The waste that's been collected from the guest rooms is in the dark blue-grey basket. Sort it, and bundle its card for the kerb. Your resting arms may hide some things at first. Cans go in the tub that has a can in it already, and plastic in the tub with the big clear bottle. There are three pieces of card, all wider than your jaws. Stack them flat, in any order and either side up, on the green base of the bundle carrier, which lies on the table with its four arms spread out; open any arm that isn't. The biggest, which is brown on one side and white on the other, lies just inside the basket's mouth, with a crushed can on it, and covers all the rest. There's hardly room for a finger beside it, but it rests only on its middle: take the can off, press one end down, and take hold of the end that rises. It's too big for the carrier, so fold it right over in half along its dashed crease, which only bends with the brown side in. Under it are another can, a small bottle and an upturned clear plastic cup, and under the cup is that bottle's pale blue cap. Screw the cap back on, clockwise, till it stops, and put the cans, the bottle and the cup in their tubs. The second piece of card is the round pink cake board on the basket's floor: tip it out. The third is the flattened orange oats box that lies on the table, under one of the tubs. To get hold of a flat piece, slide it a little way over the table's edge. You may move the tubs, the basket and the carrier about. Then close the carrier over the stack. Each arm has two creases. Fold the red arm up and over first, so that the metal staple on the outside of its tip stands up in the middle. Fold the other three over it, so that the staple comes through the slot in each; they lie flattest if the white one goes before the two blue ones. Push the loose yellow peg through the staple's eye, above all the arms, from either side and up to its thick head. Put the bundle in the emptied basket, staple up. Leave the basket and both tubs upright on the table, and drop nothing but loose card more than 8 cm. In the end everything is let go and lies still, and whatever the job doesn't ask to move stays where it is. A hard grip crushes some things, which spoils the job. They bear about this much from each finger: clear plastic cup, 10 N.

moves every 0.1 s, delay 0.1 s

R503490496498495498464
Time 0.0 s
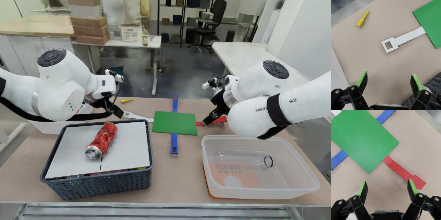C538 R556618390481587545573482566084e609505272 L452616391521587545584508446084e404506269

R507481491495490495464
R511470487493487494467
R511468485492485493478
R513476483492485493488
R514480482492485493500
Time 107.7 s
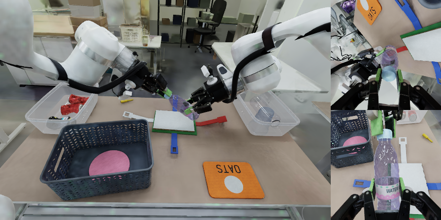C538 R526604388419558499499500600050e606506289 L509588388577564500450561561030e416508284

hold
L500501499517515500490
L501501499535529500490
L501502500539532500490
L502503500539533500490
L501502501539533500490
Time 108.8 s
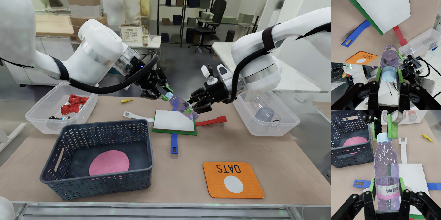C538 R526604388419558499499500600050e606506289 L510589387577564500543448574030e416508285

L503504500539533500490
L503505500540533500490
R498498499 L500500500500500500490
R498498498 L500500500500500500490
R498498499 L500499500508507501490
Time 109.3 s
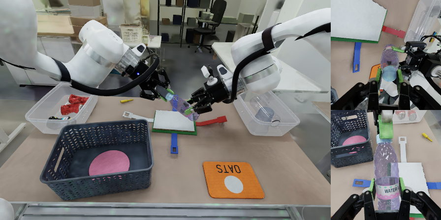C538 R526605388419558499500500600050e606506289 L511589387577564500562425521030e416508285

L501501500503502500490
L501502500
hold
hold
L501501500500500500518
L501501500500500500518
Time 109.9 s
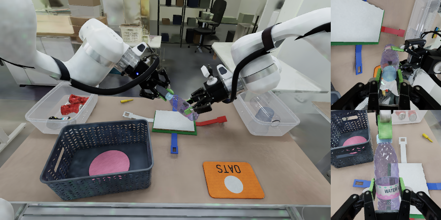C538 R526604388419558499499500600050e606506289 L511589387577564500563424515030e416508285

L501501500500500500518
R502501501 L501501501500500500512
R503502501
R502501500 L500499501
L490490500
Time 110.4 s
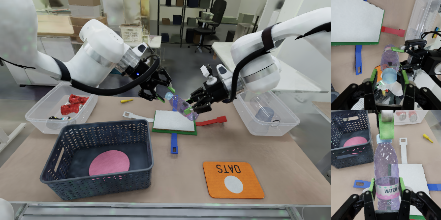C538 R526604387418558499499501600050e607506289 L511589387577564500563424515048e416508284

L479483500
R512498501498505499490 L469478498500501501500
R524495501496510498490 L469480496500502502500
R533491499495512497490 L470487495501507506500
R533491498494512496490 L469491494501510509500
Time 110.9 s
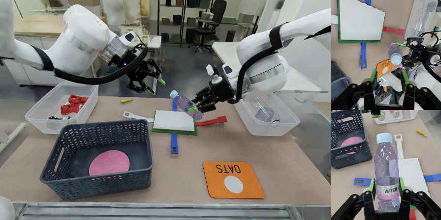C538 R532603388420559505509504599050e609505285 L499581387575566498565425512048e415507279

R532493502494512495490 L471495495501512510500
R531495504494512495490 L473498494502513511500
R531495508494512496490 L476501494502513511500
R531496510494512496490 L477502495502513511500
R530497514494512496490 L476502495502514511500
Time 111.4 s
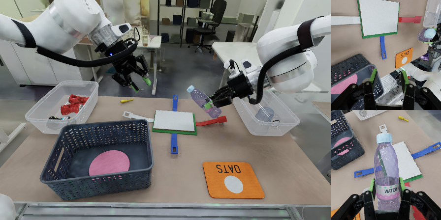C538 R550599391427566516533514593050e615505275 L485580384560579486579439493048e414507279

R529498515494513496490 L476502495502514512500
R528497516494513496490 L476501495502513512500
R529497516494512495490 L476502495502513512500
R528496517494512495490 L476502495502513511500
R528497518494512496490 L476501495502513511500
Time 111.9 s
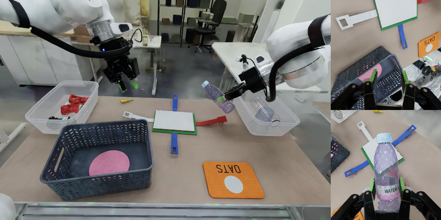C538 R566597399437573525556520581050e616505274 L473581381537590478585458469048e414507282

R528499518494512496490 L476501495502513511500
R529499518493512496490 L476502494502513512500
R528498517493512496490 L476502495502513512500
R528498517494512496490 L476501495502513512500
R528498518494512495490 L476501494502513511500
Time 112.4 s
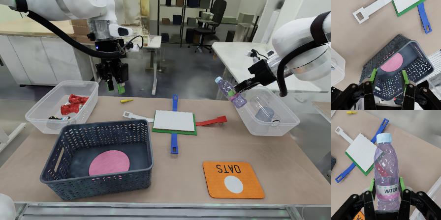C538 R581596408448580530574524563050e614505276 L461582379511596476581477446048e414507281

R528498518494512495490 L475501494503513511500
R528498518493512496490 L475501494503513512500
R529498517493512496490 L476501493503512512500
R529497518493512496490 L480501494502510510500
R528497518494512496490 L482502496501508507500
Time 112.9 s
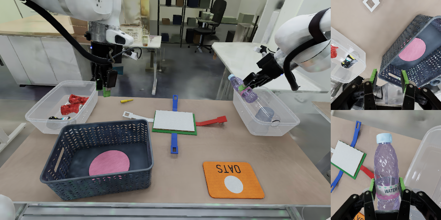C538 R597595417461587532588524541050e613505282 L449583376486597481568496427048e416507277

R529499517494512496490 L490501499501504504500
R530499517493512495490 L496500499
R528499518493512495490
R528499519493513496490 L499500499
R527508516494512496490 L498500499
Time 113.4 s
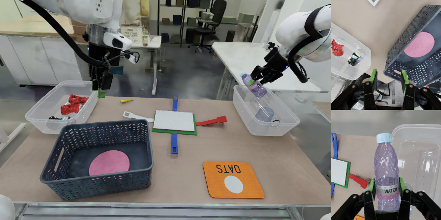C538 R612594426475592529596521516050e612506291 L446583376481597483564500423048e416507275

R526515515494510496490
R516525511496507498490
R509530507498504499490
R502533502
R499534501
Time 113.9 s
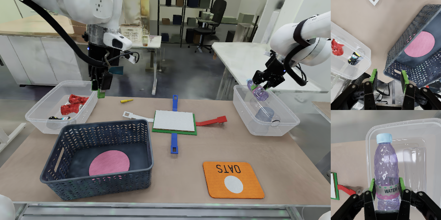C538 R622605431483595525598517501050e612509302 L445583376480597483565500424048e416507275

R498534501
R498534502
R498531501
R498525501
R499520500
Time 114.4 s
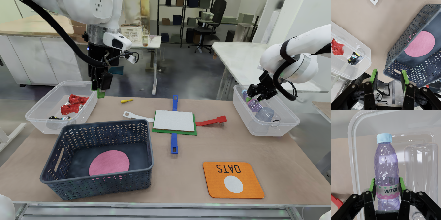C538 R621622431483595525598517501050e611512308 L445583376480597483565500424048e416507275

R499510500
R499509501
R498510501
R499513501
R499511501
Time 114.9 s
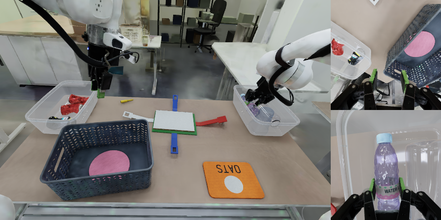C538 R621628430483595525598517501050e611513310 L445583376480597483565500424048e416507275

R499507501
R499507500
R499508500
R499508501
R500507500
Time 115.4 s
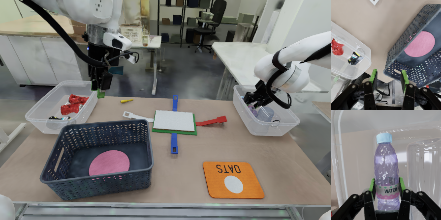C538 R620631430483595526598518501050e610514312 L445583376480597483565500424048e416507275

R501506500
R501504500
hold
hold
hold
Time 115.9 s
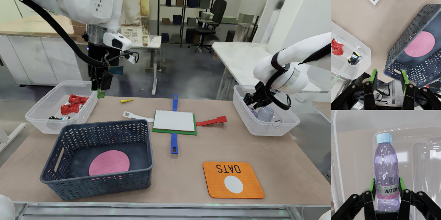C538 R621633430483595525598517501050e610514313 L445583376480597483565500424048e416507275

R500500501500500500514
R500500501500500500510
R500501501500500500510
hold
R500500500
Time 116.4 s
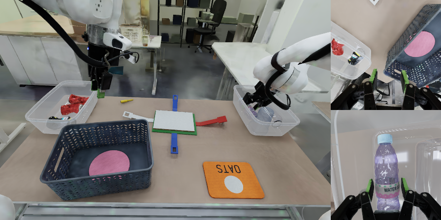C538 R620633430483595525598517501060e610514312 L445583376480597483565500424048e416507275

hold
R500484500
R500468500
R500450499
R500445498
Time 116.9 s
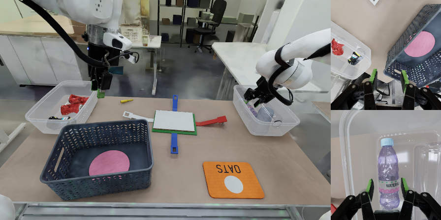C538 R620624431483595526598518501060e611512309 L445583376480597483565500424048e416507275

R495451494499498499500
R491457488499496498500
R485475479499492497500
R482489474499490497500
R479501472499489497500
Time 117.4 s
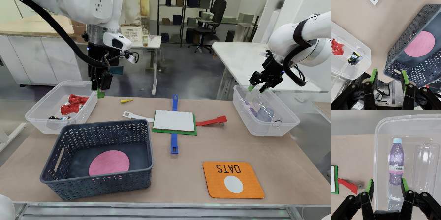C538 R616602425482596523598515511060e612508296 L445583376480597483565500424048e416507275

R479501473500489497500
R479499472500489498500
R480500471500489497500
R480500472499489497500
R479500472499489497500
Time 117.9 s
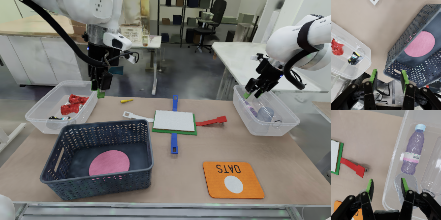C538 R604603411482597519594511532060e612505284 L445583376480597483565500424048e416507275

R480500472500489498500
R481501472500489497500
R480502472500488497500
R480503473500488497500
R480504472500489498500
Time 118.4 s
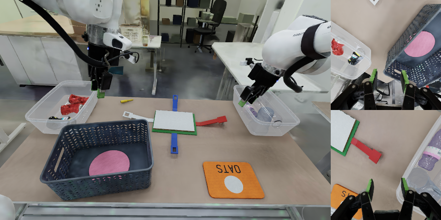C538 R593603397483598514585507552060e613505274 L445583376480597483565500424048e416507275

R481505472499489497500
R480506473499489497500
R480507474500489497500
R481509473500489497500
R481509473500489497500
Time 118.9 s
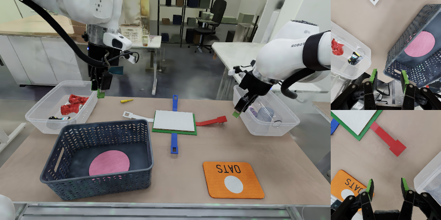C538 R582607383486599509572504569060e615505266 L445583376480597483565500424048e416507275

R481510475500489498500
R481510475500489498500
R481510475500489497500
R480510475500489497500
R480510475500489498500
